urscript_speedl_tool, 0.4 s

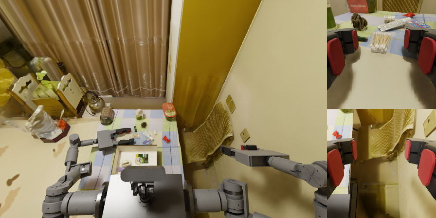R 441 791 394, -2 81 58, 100 1 2, 106. L -266 1189 711, 90 26 36, 37 3 -93, 106. Camera 1695, 2 75 66, 100 -3 0

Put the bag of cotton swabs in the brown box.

speedl(in_tool([0.000, 0.000, 0.000, 0.00, 0.00, 0.00]), a=5) # right
rq_move(0) # right
speedl(in_tool([-0.010, 0.003, 0.017, 0.00, 0.00, 0.00]), a=5) # left
rq_move(2) # left
